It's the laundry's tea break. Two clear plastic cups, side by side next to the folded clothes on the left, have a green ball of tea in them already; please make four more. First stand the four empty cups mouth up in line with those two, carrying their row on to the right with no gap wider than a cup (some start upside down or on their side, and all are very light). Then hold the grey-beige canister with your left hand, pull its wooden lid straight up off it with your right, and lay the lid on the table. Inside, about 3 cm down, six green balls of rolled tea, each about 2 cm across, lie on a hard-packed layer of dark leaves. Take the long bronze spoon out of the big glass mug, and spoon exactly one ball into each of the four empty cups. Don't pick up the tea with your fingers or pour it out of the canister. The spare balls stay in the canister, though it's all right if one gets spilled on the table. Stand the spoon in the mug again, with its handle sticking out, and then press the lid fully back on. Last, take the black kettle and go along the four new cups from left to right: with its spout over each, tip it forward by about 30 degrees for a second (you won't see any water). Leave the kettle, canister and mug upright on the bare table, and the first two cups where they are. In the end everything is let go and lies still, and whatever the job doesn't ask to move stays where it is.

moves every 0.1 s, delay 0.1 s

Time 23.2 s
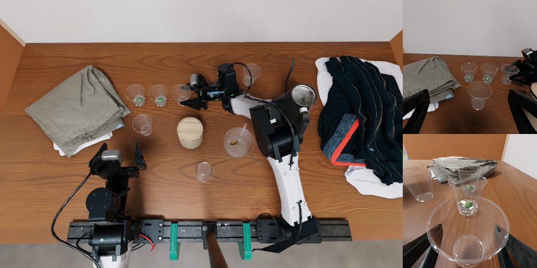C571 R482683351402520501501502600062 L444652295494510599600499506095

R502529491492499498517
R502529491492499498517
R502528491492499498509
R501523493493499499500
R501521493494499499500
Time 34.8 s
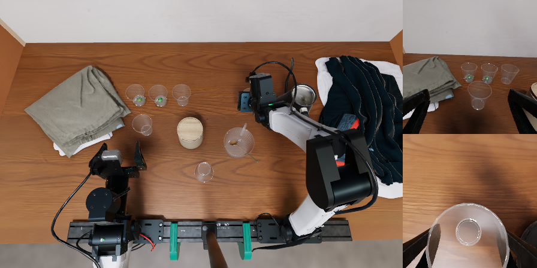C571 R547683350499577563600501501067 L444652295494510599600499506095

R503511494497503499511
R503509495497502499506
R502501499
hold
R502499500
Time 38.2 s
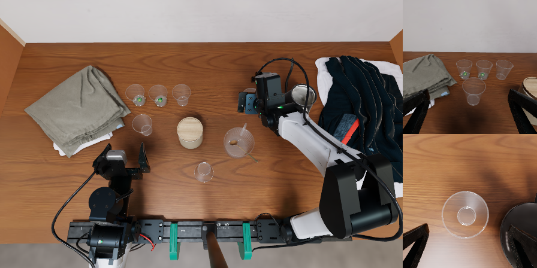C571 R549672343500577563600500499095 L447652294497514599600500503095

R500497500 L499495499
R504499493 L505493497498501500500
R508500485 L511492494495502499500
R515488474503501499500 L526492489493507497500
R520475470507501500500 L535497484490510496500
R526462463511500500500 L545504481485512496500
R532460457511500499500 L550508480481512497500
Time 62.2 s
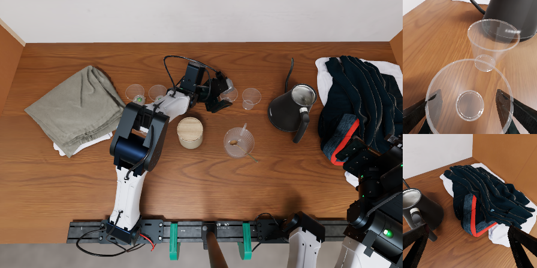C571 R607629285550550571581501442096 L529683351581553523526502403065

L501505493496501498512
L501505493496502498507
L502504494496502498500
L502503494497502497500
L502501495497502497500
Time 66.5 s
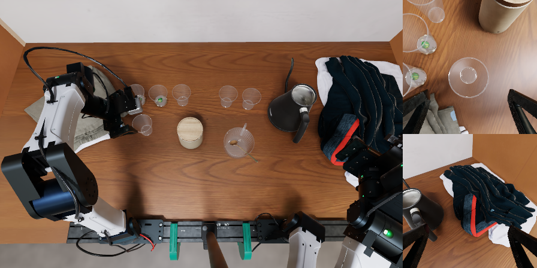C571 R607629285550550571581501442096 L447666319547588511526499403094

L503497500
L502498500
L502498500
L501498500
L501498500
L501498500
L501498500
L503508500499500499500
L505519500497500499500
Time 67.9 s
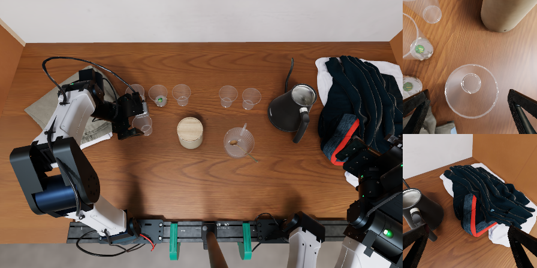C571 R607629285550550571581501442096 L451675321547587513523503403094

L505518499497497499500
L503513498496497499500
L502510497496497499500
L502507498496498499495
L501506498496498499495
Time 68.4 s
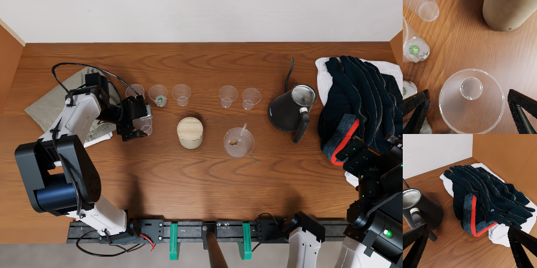C571 R607629285550550571581501442096 L452679321547587514523503403093

L501506499496498499494
L501506499496498499494
L501505499496498499494
L501505499497498499494
L501504499497498499494
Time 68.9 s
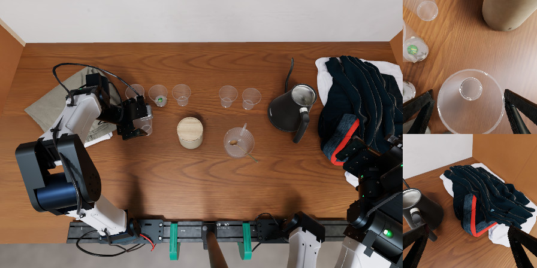C571 R607629285550550571581501442096 L452679321547587514523503403083

L501504499497498500494
L500504499497498500494
L500504499497498500494
L500504499497498500494
L500504499497498500494
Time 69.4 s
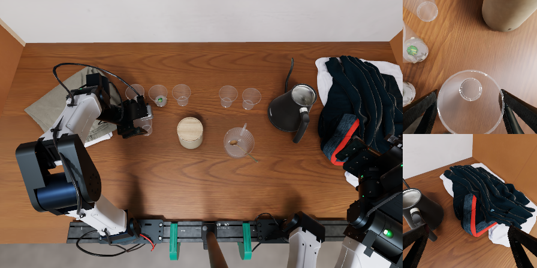C571 R607629285550550571581501442096 L452679321548587514523503403072

L500504499497498500494
L500504499497498500494
L500504499497498500495
L499504499498499500495
L499504499498499500507
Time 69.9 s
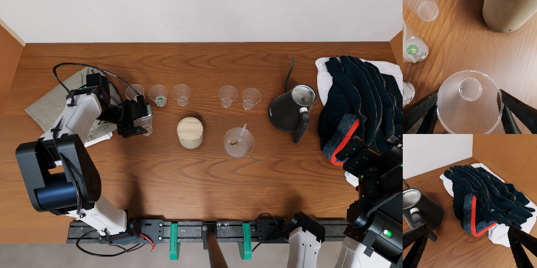C571 R607629285550550571581501442096 L452679321548587514524502403069

L499504499
L499504499
L499504499
L499504499
L499504499
L499504499
L499504499
L499489502501500501500
L499474504504500501500
L500455503504500502500
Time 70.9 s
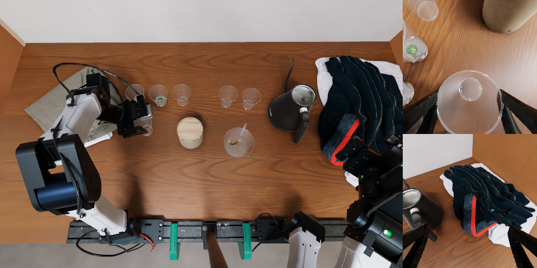C571 R607629285550550571581501442096 L453679320548587512525500403069

L501437505507500502500
L504420505510500503500
L506411504512500503500
L523427514509500502500
L538446524507500502500
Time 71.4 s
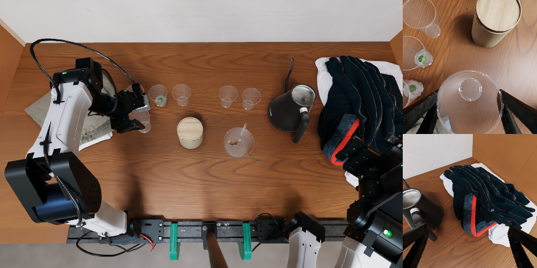C571 R607629285550550571581501442096 L456658319549587510525498403069

L553465532504499501500
L558478536502498500500
L558488538501496501500
L558491540501495501500
L555499543503494501500
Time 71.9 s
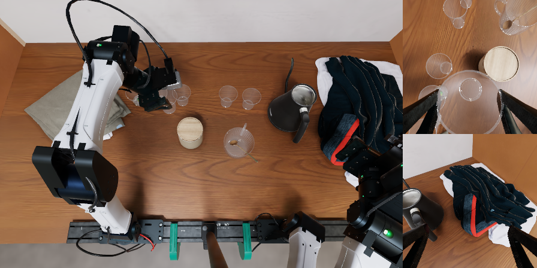C571 R607629285550550571581501442096 L480648331549586510520500402069

L552507545503494500500
L546519544502495501500
L542526545502495501500
L535529540503496501500
L529529534504497501500
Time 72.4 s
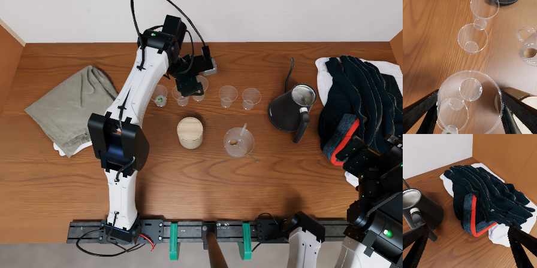C571 R607629285550550571581501442096 L503659348549586510523499403069

L515517517505497500500
L504507504507498500500
L495507494505498500500
L492503492505499500500
L495492497507499500500
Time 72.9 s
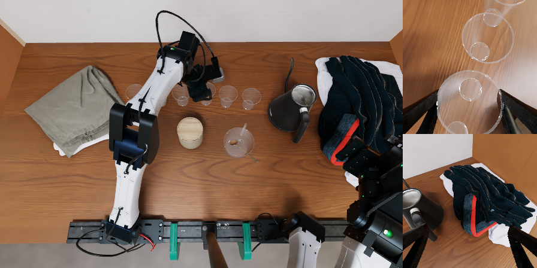C571 R607629285550550571581501442096 L508676352549587510525498403069

L496487501507499500500
L497482503507499500500
L497482503506500500500
L496494502503500501500
L496506500501500502500
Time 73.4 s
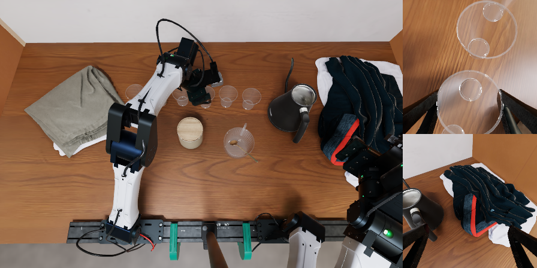C571 R607629285550550571581501442096 L508679351549586512525499403069

L496506500
L496505500
L495505499500500502514
L495505499500500503509
L495503500
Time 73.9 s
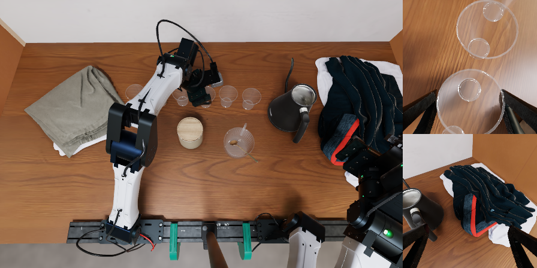C571 R607629285550550571581501442096 L508679351549586512525499403077

L496501501
L496500501
L496500501
L496500501
L496500501
L497500501
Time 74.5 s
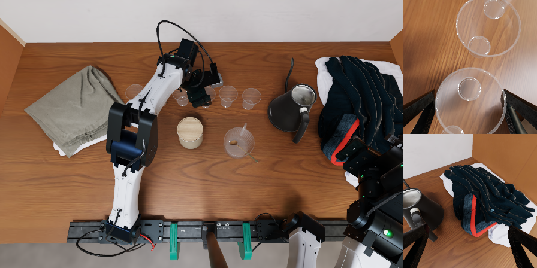C571 R607629285550550571581501442096 L508680351548587512525499403078

L498499501
L499499500
hold
hold
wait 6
R490507504498494500500 L495476504505500498517
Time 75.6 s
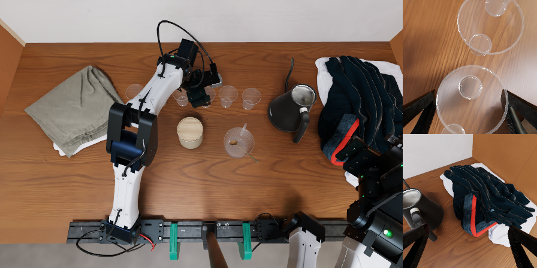C571 R607629285550550571581501442096 L507680351547587512525500403078

R480514508496487500500 L491454509508500497517
R464517513494476498500 L492442505508500496509
R451520516492467495500 L492429507509500495500
R439519519491459493500 L489418505511500493500
R433520520490454492500 L486415501511500491500
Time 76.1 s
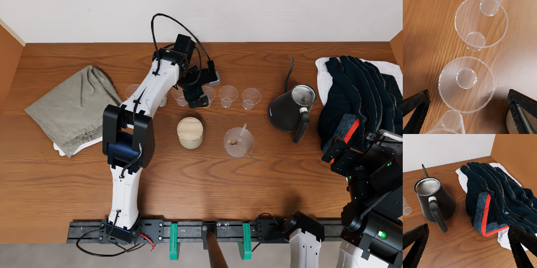C571 R596631289533552578593496463096 L504673349546588510525498403094

R431513521491452490500 L474435482512500483500
R431508522492452489500 L465456467513499476500
R430506522493451489500 L458475448510499471500
R431502522496451489500 L460484443508500468500
R430502522497451489500 L467491440509502466500
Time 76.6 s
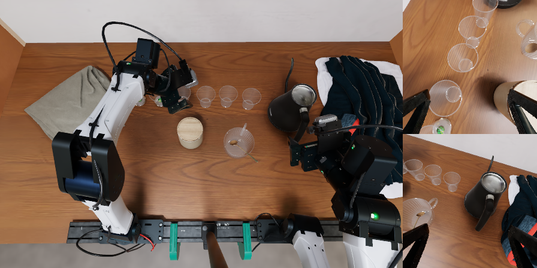C571 R569637298489561578595485526096 L489660338562575524531505405094

R429502522497450489500 L471493440511503464500
R429502520496450490500 L476499439511503463500
R430503518496450491500 L479504440511503462500
R430506516496449492500 L497512451508504466500
R430504516497449493500 L512516464507505471500
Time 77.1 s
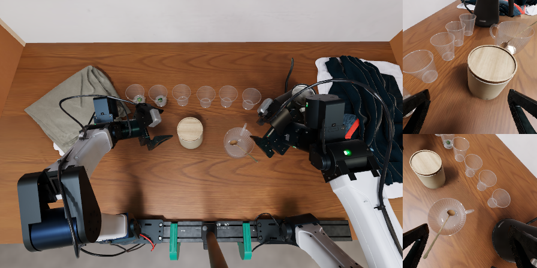C571 R542643307455575549558483579096 L474668315584542535537504407094

R431503517497449494500 L521512480501505479500
R432503519498449494500 L522513486490503485500
R436504520498451495500 L516504493489502490500
R439505521499453497500 L509500495489501493500
R452503518501462499500 L504498496492501495500
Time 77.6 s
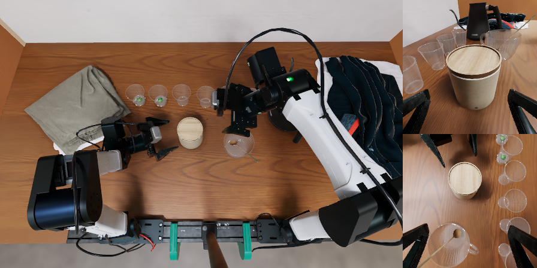C571 R516647314447585504499494600096 L479674310590524536535507407094

R464503514502470500500 L503497497496502496500
R479499507503481502500 L503496498497502496500
R487498504503489503500 L503496498498502497500
R492499499502494503500 L503496498498502497500
R493500498500496502500 L503496498498502497500
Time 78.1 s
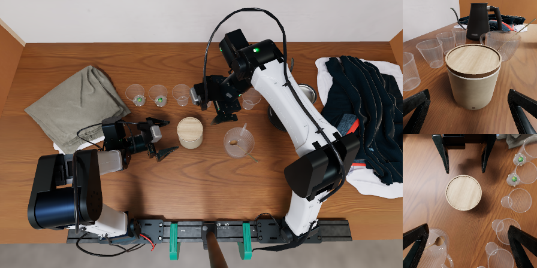C571 R506648319450586491471493595096 L479675310590524536536503407094

R494501497499497502500 L503496498498502497500
R494501497499497502500 L503496498498502497500
R494500498499497502500 L502496498498502497500
R494501497498497502500 L502496498499502497500
R494500498499498502500 L502495499500502497500
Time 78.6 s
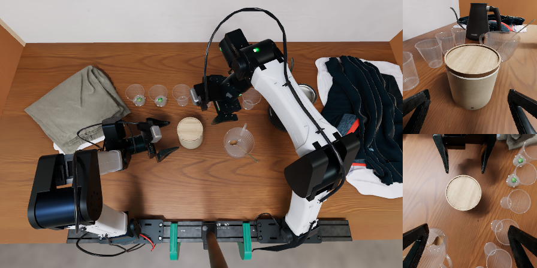C571 R506648319450586491469492595096 L479675309591524535536502407094

R494501498498498502500 L502495499
R494501498498498502500 L502496500
R494501498498498502500 L502496500
R494501498498498502500 L502497499
R494502498 L501496499
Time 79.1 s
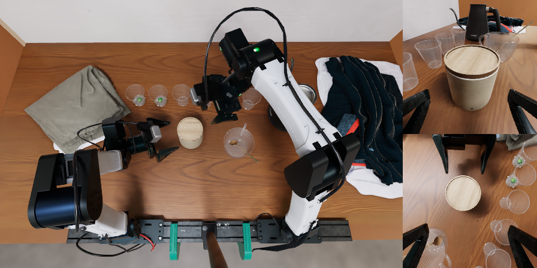C571 R506647319450586491469492595096 L479675309591523535535501407094

R495502498 L501496499
R496501498 L502496499
R497500498 L501496499
R497500498 L501497499
R497501498 L501496499
R497501499 L501496499
R498501499 L501497499
R498501499 L501497499
R498501499 L501497499
R498501499 L501497499
R498501499 L501497499
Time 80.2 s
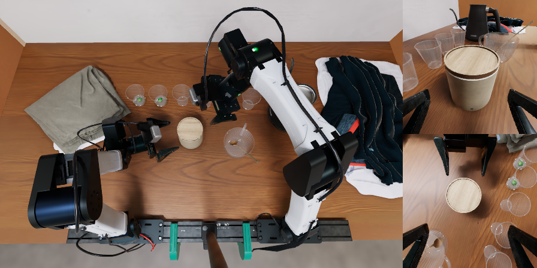C571 R505648319449585489468493595096 L479675309591523535535501406094

R498501499 L501497500
R498500499 L501497500
L500498501
L500498501
L500498501
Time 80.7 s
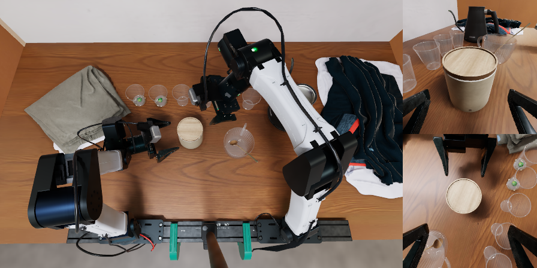C571 R505648319448585489468493594096 L480674309592521534534500406094

hold
R499510498499501498500 L506502503
R500519498497501495500 L512505504
R498524495496501495500 L520512504497499500500
R497528496495502495500 L523518504493498500500
R496527496495502495500 L520519506491496500500
R496526496495502495500 L515517507491495501500
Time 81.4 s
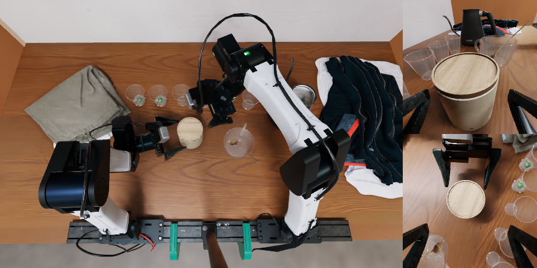C571 R502652318450585486466496594096 L487675310593518531530507405094

R496524497496501495500 L512514509492494501500
R496523497496501496500 L512511511495495501500
R499519498497502496500 L512512509495496501500
R502514499498502497500 L512511508496496501500
R504511499499502497500 L508506508498497501500
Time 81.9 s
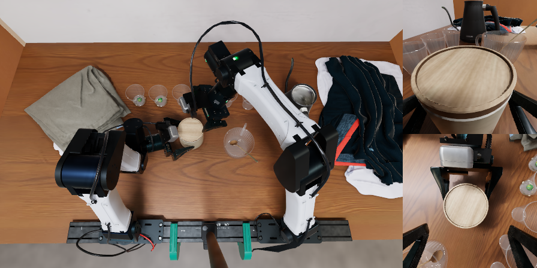C571 R499657317452586482465500594096 L493680312593520532532502405095

R504510499499502497500 L504503508498497501500
R505510499499502497500 L501501507
R504509499499502497500 L501500507
R504509499499502497500 L501500507
R504508500499502497500 L501500507
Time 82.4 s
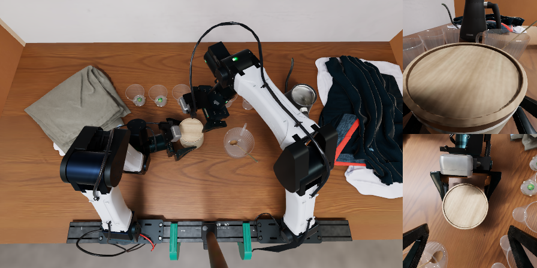C571 R499658316452586482465500594096 L494681312592521532533500406095

R504508500499502497500 L500500507
R504508500499502497500 L500500507
R504508500499502497500 L500500507500498501492
R504508500499502497500 L500500507501498501492
R504508499499502497500 L500500505501499500484
R503506500 L500500504500499500484
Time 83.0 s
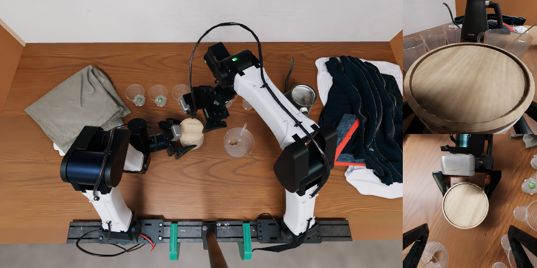C571 R500658316453586482466501594096 L494682313592521533534500406088

R502503500 L500500504500499500492
L500500504500499500492
L500500504500499500492
L500500504
L500500504
L500500504
L500500504
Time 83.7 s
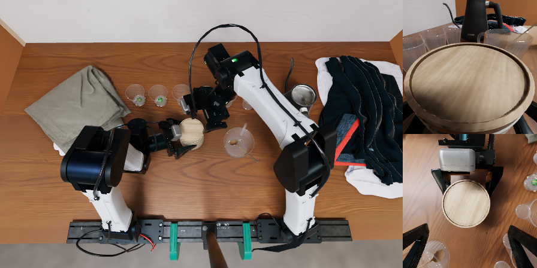C571 R500659316454587482467502595096 L494682313592521533534500406088

L500500504
L500500503
L500500502
L499500502
L499500502
L499500502
L499500502
L500500502
hold
L499500502
hold
L499500502
L499500502
L499500502
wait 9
R499496499502500502500
R499492498504500503500
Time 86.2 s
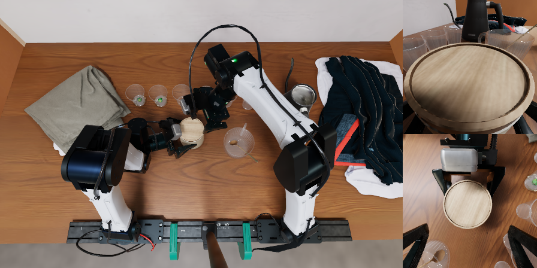C571 R500660316454587482467502595096 L494682313592521533534500406088

R498499496504500502500
R496501495504500502500
R495506494
R495509493
R493507494500500500500
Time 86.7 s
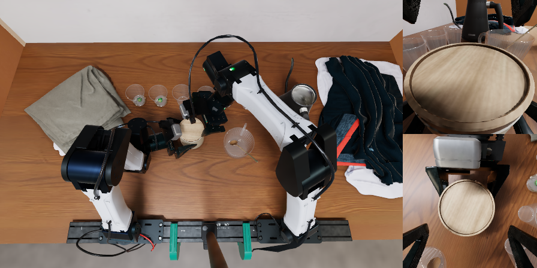C571 R499665315453587484467499594096 L494682313592521533534500406088

R490503494
R488505495499500500500
R488511494497500499500
R489510495497501499500
R489510495497501498500
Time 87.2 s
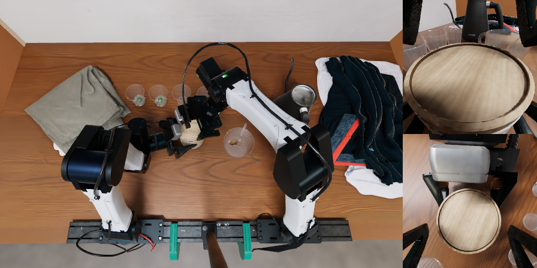C571 R495668313453587484467500594096 L494682313592521533534500406088

R492508497
R496506499
R498505502
R499503502
R499503502
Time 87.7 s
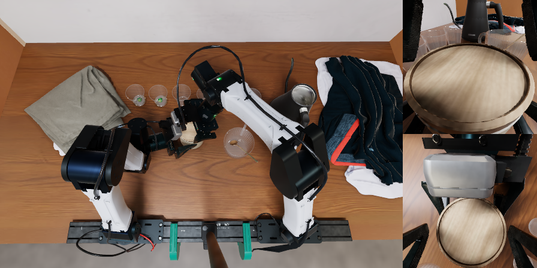C571 R493670312454587482467502594096 L494682313592521533534500406088

R499503502
R499503502
R499503502
R499502502
R499501502
R498498502
R498497502
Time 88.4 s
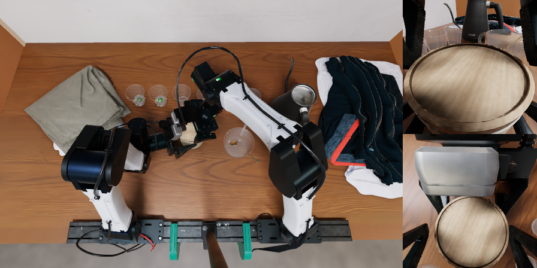C571 R493671312455587481467503594096 L494682313592521533534500406088

R498497502
R498497502
R498497502
R498497502
R499498502
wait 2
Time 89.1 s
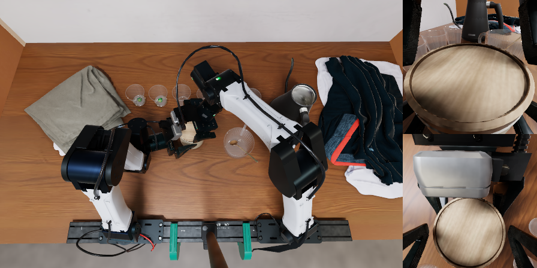C571 R493670312454587482468502595096 L494682313592521533534500406088

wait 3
R500500500500500500491
R500500499500500500491
R500500499500500500482
R500500499500500500482
R500500499500500500482
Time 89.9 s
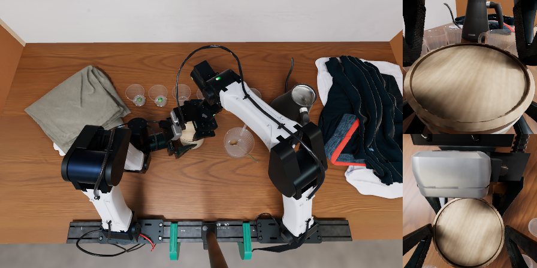C571 R493670312454587482468502595086 L494682313592521533534500406088

R500500499500500500491
R500500499500500500491
R497494499501499502491
R494487500501499504490
R492482500502499506490
R490476500502499508490
R490474500502499508490
R490472500502499509490
R490471500502499509490
R490471500502499508490
R490470500503499508490
R490469501503499509490
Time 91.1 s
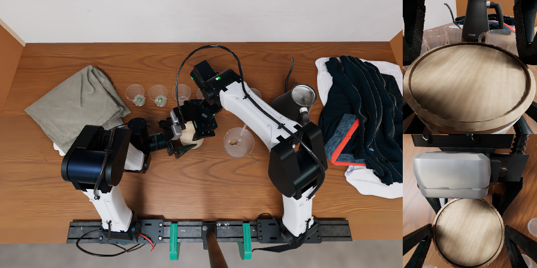C571 R492670313454587482467502595086 L494682313592521533534500406088

R491471500502499507490
R493473500502499506490
R495476501501499505490
R498484499500500503490
R500488500500500502490
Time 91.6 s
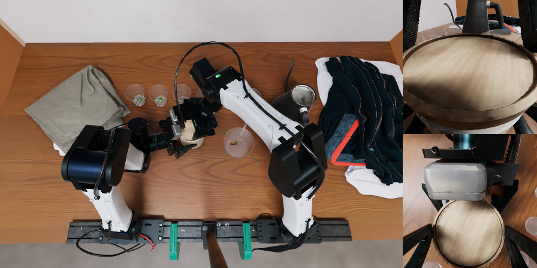C571 R493668313455587482467502595086 L495682313592521533534500406088

R503493501500500501490
R503493502
R502493501
R502493501
R502493501
R502493501
R502493501
R502493501
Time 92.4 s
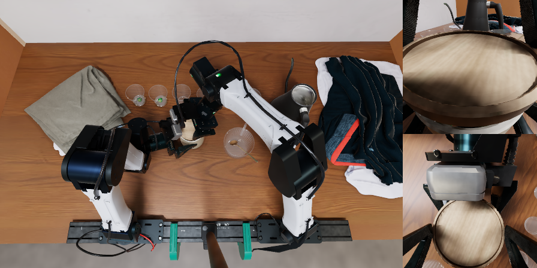C571 R493667313455587482467503595086 L495682313592521533534500406088

R501494500
R500495500
R500495500
R500495501
R500495500
R500496501
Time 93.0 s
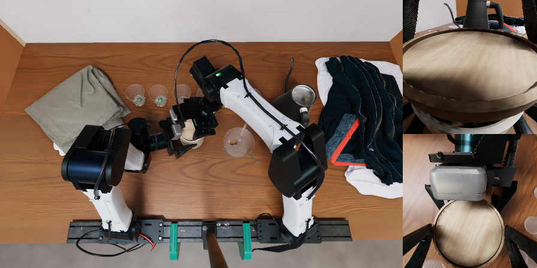C571 R493666312455588482467503594086 L495682313592521533534500406088

R500496501
R500496501
R500496501
R500496501
R500496501
R500496501
R500496501
R501497501
R501497501
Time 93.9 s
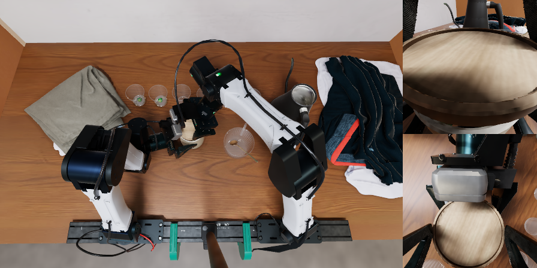C571 R493666312455587481467503594086 L495682313592521533534500406088

R501497501
R501497501
R501497501
R506487503503500502490
R512476505505500503490
R518479490504500502490
R520487475502500501490
R509500451
R497510440497499498490
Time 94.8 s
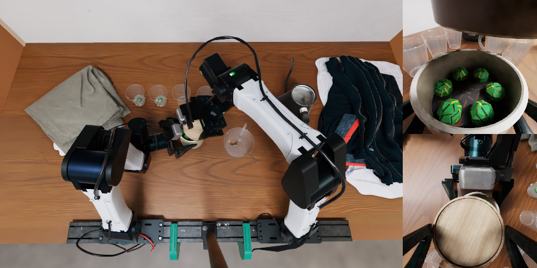C571 R498659309452587485467498595086 L495682313592521533534500406088

R489519434496500498490
R488524433495501497490
R492534440495503496490
R494541445495504495490
R496547451496504494490
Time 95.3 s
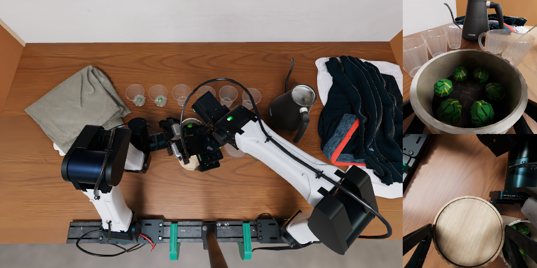C571 R494664285450585483464497593086 L495682313592521533534500406088

R498548456496504494490
R502551468496504493490
R507555477495504491490
R509549485496504492490
R510546488496503491490
